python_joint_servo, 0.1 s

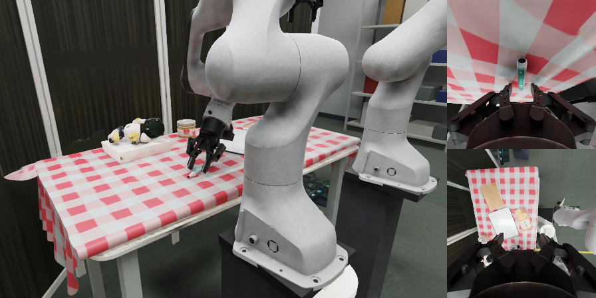R joints -1 -41 0 -131 -1 93 45, 340 -260 469, 4 -1 -100, -100 2 -4, 85. L joints -15 25 -10 -134 37 121 -31, 372 168 26, -21 61 -77, -94 -34 -1, 45. Camera -323 641 378, 72 -60 -33, -64 -77 0
right.servo_j([-0.019, -0.711, 0.002, -2.291, -0.011, 1.623, 0.782])
right.gripper.move(0.085)
left.servo_j([-0.268, 0.433, -0.177, -2.338, 0.646, 2.110, -0.537])
left.gripper.move(0.045)

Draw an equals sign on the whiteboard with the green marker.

left.servo_j([-0.262, 0.377, -0.184, -2.356, 0.611, 2.095, -0.494])
